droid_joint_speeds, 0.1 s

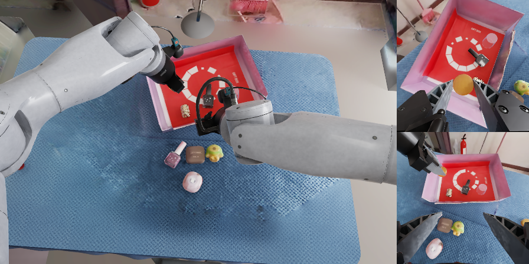R joints -1 -46 -22 -116 126 16 -53, 437 -60 153, 50 17 -85, 32 -95 0, 82. L joints 15 -65 2 -61 -68 55 -16, 558 68 102, 23 -26 -94, -72 -70 2, 38. Camera 103 -28 841, 39 3 -92, 6 -100 0

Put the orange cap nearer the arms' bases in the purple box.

[0.00, 0.00, 0.00, 0.00, 0.00, 0.00, 0.00, 0.00, 0.12, -0.80, 0.36, 1.40, 0.24, -0.49, -0.65, 1.00]
